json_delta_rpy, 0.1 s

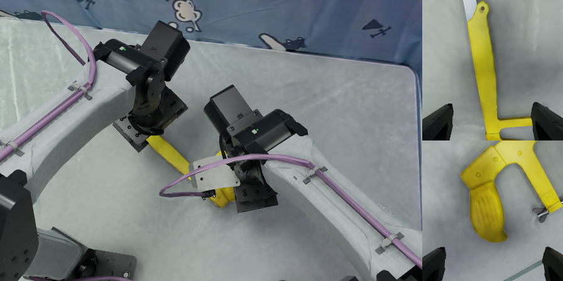R 201 -44 95, 2 3 -100, 94 35 3, 76. L 268 133 103, 3 0 -100, 80 -61 2, 61. Camera 53 -5 800, 28 4 -96, 15 -99 0

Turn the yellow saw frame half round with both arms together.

{"right": {"position": {"x": -0.1, "y": 0.0, "z": -1.9}, "rotation": {"roll": -0.2, "pitch": 0.0, "yaw": 0.6}, "grip": 0.84}, "left": {"position": {"x": -0.1, "y": 0.1, "z": -1.4}, "rotation": {"roll": 0.0, "pitch": 0.2, "yaw": 0.2}, "grip": 0.68}}
